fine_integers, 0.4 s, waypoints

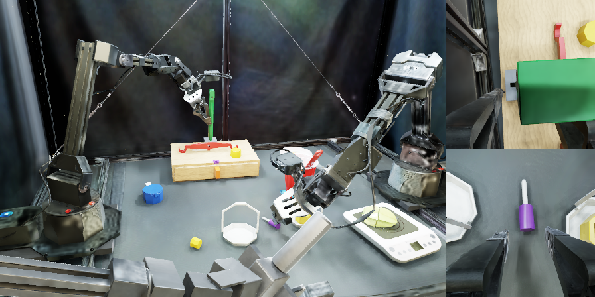R -88 -18 43, 61 22 -76, 35 -94 0, 32. L 367 77 154, -5 -55 -83, -100 7 1, 35. Camera -745 287 525, 90 -21 -39, -23 -97 1
-8800,-1833,4260,-27975,-5022,-10272,3168,36722,7720,15428,18100,-19451,5378,3537

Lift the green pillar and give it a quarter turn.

-8799,-1834,4258,-27975,-5022,-10272,3218,36712,7194,16076,18049,-19371,5597,3606
